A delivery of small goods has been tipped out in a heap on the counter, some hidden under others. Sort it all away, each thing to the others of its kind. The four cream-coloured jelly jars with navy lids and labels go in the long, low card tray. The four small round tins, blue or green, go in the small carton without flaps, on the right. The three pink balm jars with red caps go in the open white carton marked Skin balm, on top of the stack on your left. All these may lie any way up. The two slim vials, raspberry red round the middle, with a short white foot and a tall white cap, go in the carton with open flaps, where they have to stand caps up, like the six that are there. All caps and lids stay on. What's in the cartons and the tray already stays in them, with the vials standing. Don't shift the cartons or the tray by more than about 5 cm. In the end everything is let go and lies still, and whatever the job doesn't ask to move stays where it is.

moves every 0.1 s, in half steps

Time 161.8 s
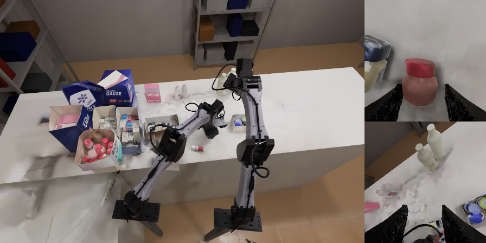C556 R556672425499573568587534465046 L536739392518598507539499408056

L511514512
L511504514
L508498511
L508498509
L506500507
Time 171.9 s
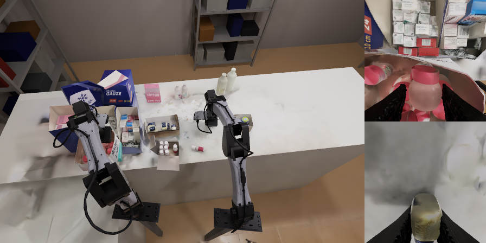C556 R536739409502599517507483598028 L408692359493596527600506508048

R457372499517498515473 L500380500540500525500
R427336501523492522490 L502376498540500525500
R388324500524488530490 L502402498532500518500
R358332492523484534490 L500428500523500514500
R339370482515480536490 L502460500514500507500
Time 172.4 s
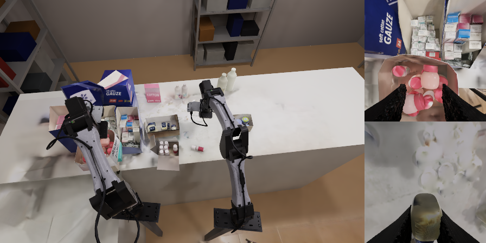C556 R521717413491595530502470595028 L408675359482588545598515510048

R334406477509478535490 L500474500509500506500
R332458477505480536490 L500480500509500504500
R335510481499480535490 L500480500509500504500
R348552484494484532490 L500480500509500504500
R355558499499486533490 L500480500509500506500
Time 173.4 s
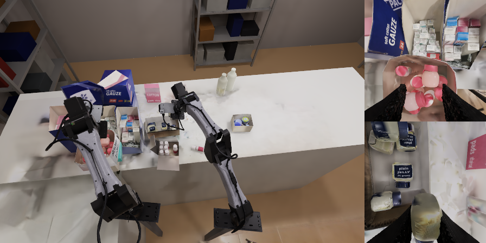C556 R481717411463587532492463593028 L408672358480586547598517510048

R475502499498500513490 L497498505
R479502496498500511490 L497498505
R477496497500498510490 L499500504
R481496496500498508490
R485494497499498506490
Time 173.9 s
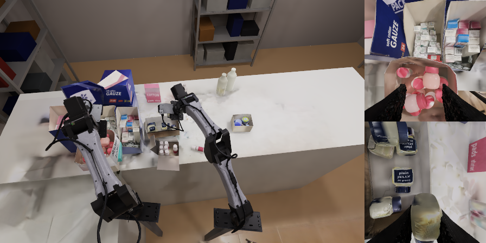C556 R479718410460587531493464593028 L408671359480585549598517510048

R489490498
R496492501 L502504500
R500492502 L502504500
R500492502 L500504500
R500494502 L500504498
R500494502 L500504498
R501494504 L502504500
R501494504 L502504500
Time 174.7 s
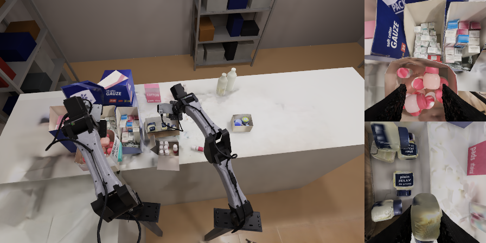C556 R477717410459586530493464593028 L408671359480585549598518510048

R500496502 L500504500
R504504499 L500504498
R504508497 L500504498
R504508497
R504508497
R504508497
R504508497
R504508497
R504508497
R506528499495502497490
R508548500493502495490
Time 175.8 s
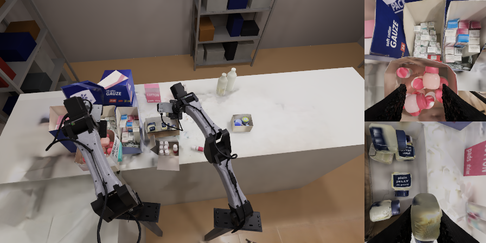C556 R477717411458585531494463593028 L408672359480585548598517510048

R508574500489502494490
R508596500486502493490
R507588503488502492490
R505568505491502496490
R504534507
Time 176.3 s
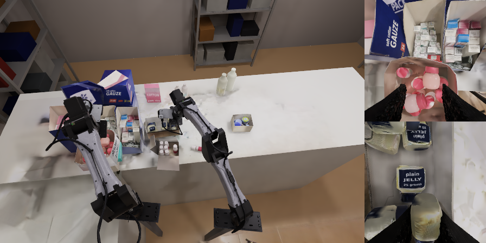C556 R478731409463590523492472596028 L408672359480585548598517510048

R502508510
R500498512
R500498512
R500498512504502501514 L523506503498512500500
R500498510504502501508 L546514507496524499500
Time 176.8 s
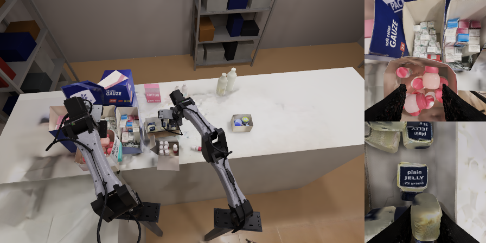C556 R478732409463590523492472596033 L408672359481586548598517509048

R498476509507502505507 L589524515494550499500
R501458504509502504500 L626530519496572499500
R504416501515502505500 L655536521496590499500
R506370501522504508500 L670536524497600496500
R534336516524510505500 L675536530497606496495
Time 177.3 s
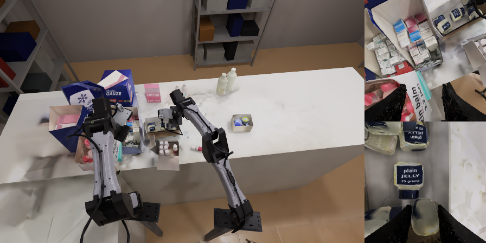C556 R478728410461588526493469595037 L434680361503589546590517460047

R559322529525516503500 L676536531499606496495
R605360546520524496500 L674540534499604494500
R652404553514534491500 L675548536496600493500
R672450553507538486500 L674558534496596493500
R665472548507536486500 L673564530496592493500
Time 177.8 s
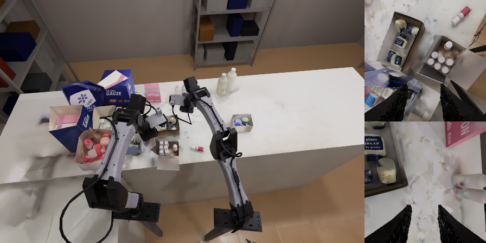C556 R498713422467585541508459591037 L467690366529591531547515413044

R621482532505526487500 L665578528498586492500
R582484520503518487500 L659588527498580490500
R544470514507510493500 L646604525498574490495
R517468505505504495500 L639616523498570488495
R512480498501502494500 L622622518498564488495
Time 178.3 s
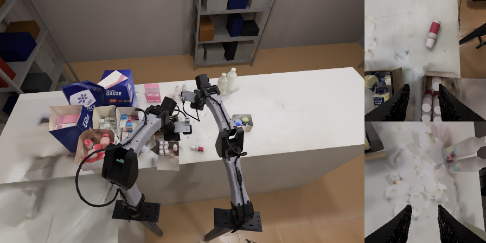C556 R510711427474585546515457589037 L494710371539591510501511401039

R511490494499502494500 L611622516497558486500
R512502489496502493500 L588598511499546486500
R514510487494502493500 L570574504499536486500
R510510488494502493500 L547538499500524488500
R508506490495502495500 L533520493498514488500
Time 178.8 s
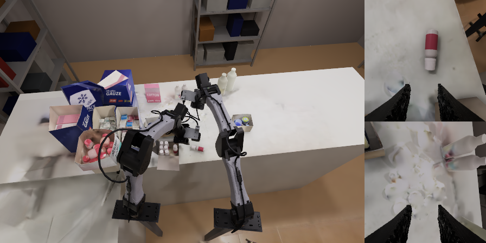C556 R511711427476586545516457589037 L506725374543590503479513403037

R505500493 L524512489494510491500
R504498497 L520514486491508494500
R500496502 L517514482489508494500
R498494502 L517514482489506494500
R498494502 L515512485491506496500
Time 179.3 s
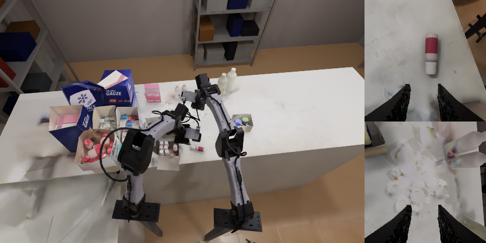C556 R512711426477587544515458590037 L507726373545589501477513404037

R498494502 L510508490493504497500
R498494502 L505502493
R498494502
R498494502
R498494502
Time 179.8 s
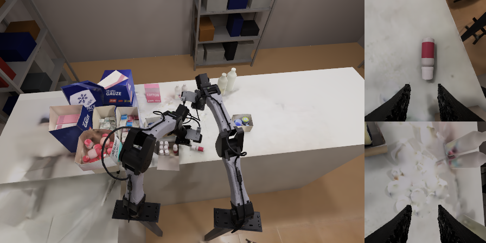C556 R512711426477587544515458590037 L509727372547588498475511404037

R498494502
R498494502
R498494502
R498494502
R498494502
R498494502
R498494502
R498494502
R498496502
R498496502
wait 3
L504520499495500503500
L507538496491502506500
L511560496487502507500
L514572489484504509500
L514560491487504509500
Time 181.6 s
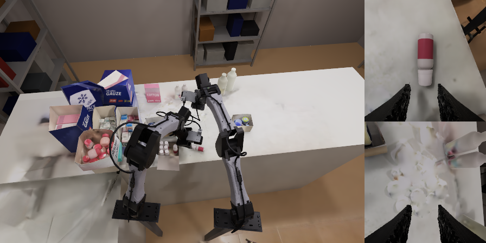C556 R512711426477587544515458590036 L510735372543590492474504403037

L515546495491504506500
L509524496
L505514497
L504508497
L504508497
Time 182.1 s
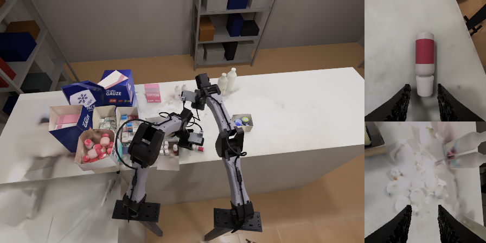C556 R512711426477586545515458589036 L511739372542590489473501404037

L503508495
L501510494
L501510494
L499508496
L500506498
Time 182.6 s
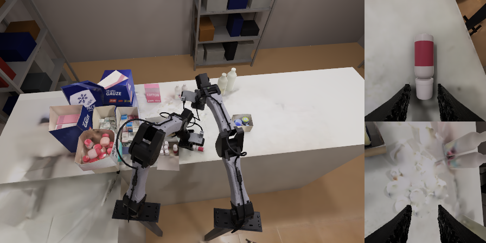C556 R512711426477586545515458589036 L512739371542590488472500404037

L498504498
hold
hold
hold
L498502500500498500472
L498502500500498500472
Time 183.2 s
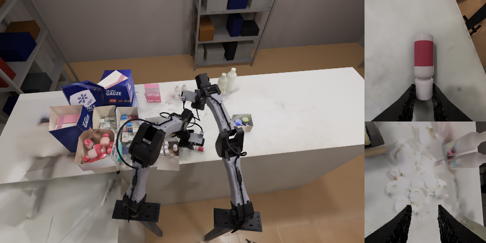C556 R512711426477586545515458589036 L512739371542590488472500404022

L498502498500500500486
L498502498500500500490
L500502500500500500490
L498502498500500500490
R522500506502504500500 L498484500504498497490
R541498510504508497500 L498466500509498496490
R571500516503514495500 L496432499531504510490
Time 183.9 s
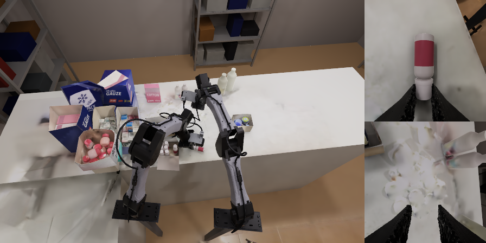C556 R513712427477586546516457589036 L511739371541590489472501404021

R602498520503522493500 L489398498550508526490
R604492522505522493500 L474360493575512546490
R591490516504520491500 L454340487590514559490
R552490506505512493500 L416350476593508575490
R526494499503506493500 L386366472591502588490
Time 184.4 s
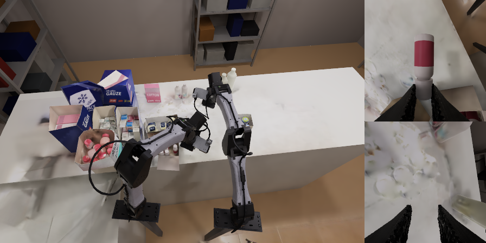C556 R529712432484585549525455586036 L509716365516594529456533417021

R511494494 L363384469589496598490
R509492494 L352386467589492606490
R509494494 L355400470579488598490
R509494492 L362410475573484589490
R507494494 L390440490561484569490
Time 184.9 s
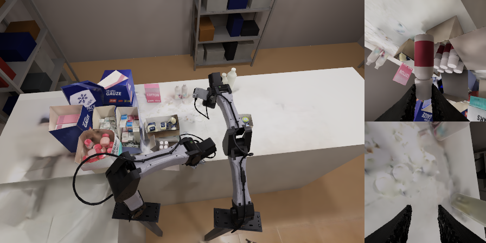C556 R530711431486585550526454585036 L490705356469569565433533433021

R503496495 L420464498552488555490
L450470506538492535490
L469474508527496523490
R500504498 L479470508521498512490
L483470506516500509490
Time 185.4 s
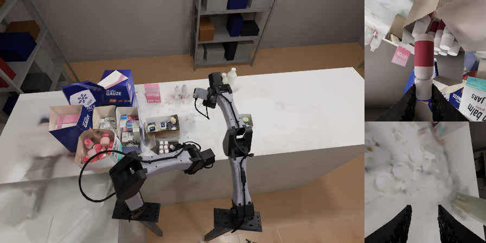C556 R530711431486585550526454585036 L484705355457553573431532435021

L485472505512500510490
L487472505512500508490
L488476502509500506490
L492482502507500505490
L496486501
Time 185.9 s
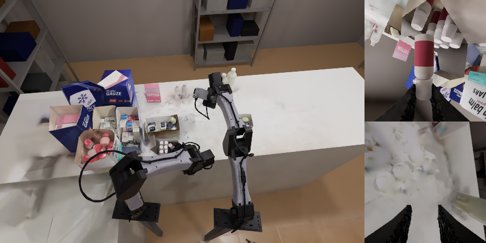C556 R530711431486585550526454585036 L482702356454548575430532437021

L498490500
L500494500
L502496500
L502496502
L502496502
L502496502
hold
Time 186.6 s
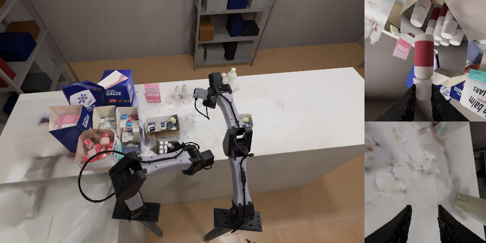C556 R530711431486585550526454585036 L481701356454547575429532437021

hold
hold
hold
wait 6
L504520501493500506490
L509540504486500513490
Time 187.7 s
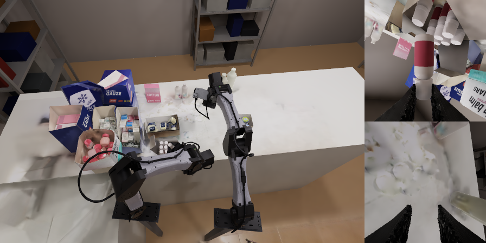C556 R530711431486585550525454585036 L482701356454547575429532437021

L513556505482500520490
L517572505481500526490
L515580505479500527490
L513578503481500526490
L513576503482500524490
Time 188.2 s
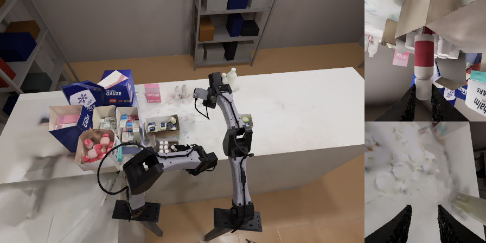C556 R530711431486585550525454585036 L485711357448546572425516436021

L513578505482498524490
L509570504484498522490
L506562501486498519490
L500550498489498515490
L500544498488498513490
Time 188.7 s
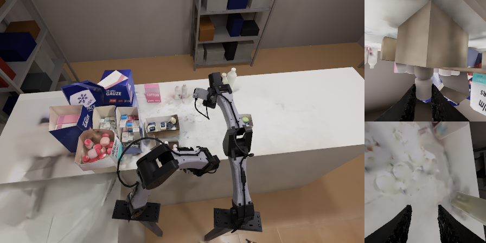C556 R530711431486585550525454585036 L487719358444545570424506435021

L497536496490498510490
L497532496492498510490
L495528495491498508490
L495528495491498508490
L493528495493498507490
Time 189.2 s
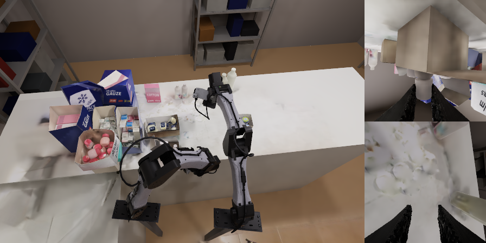C556 R530711431486585550525454585036 L487720358443545569424504435021

L493528495493498507490
L493524495493498506490
L495516497495498503490
L495508497
L496504499
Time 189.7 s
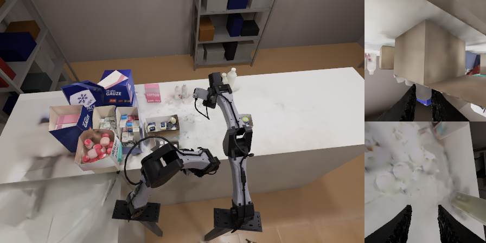C556 R530711431486585550525454585036 L487723358442545568425501434021

L496502499
L496500499
L496500499
L496500499
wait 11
L500500500500500502514
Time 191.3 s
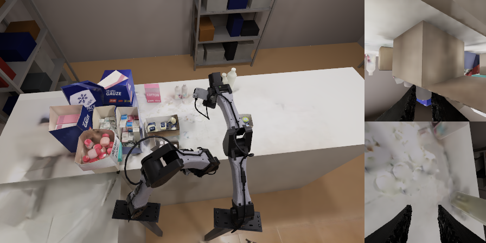C556 R530711431486585550525454585036 L487723358442545567425500434021

L500500500500500502511
L500500500500500500507
hold
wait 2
L498478500505500493500
L500458500507500486500
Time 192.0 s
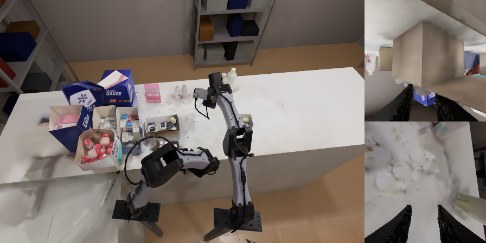C556 R530711431486585550525454585036 L487723358442545567425500434031

L500418500516500470500
L500378502523500454500
L498376502525500454500
L498394500521500461500
L498440500512500479500
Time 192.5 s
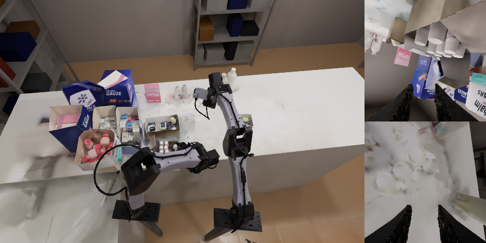C556 R530711431486585550525454585036 L486707358452549572427524435031

L502466502508500488500
L505476503506500491500
L505476503506500489500
L505476503506500489500
L505476503506500489500
L505476503506500489500
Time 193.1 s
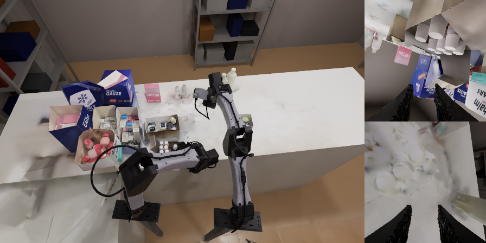C556 R530711431486585550525454585036 L486705357453549573428525436031

L507480505506500491500
L507488505505500493500
L505494503
L502498502
hold
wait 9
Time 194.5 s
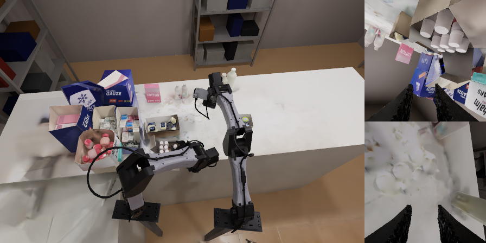C556 R530711431486585550525454585036 L487703358454550574429529436031

hold
hold
hold
hold
hold
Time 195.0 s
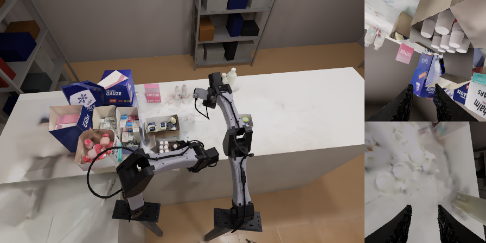C556 R530711431486585550525454585036 L487703358454550574429529436031

hold
hold
hold
hold
hold
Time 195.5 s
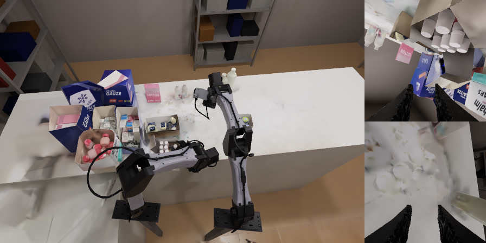C556 R530711431486585550525454585036 L487703358454550574429529436031

done
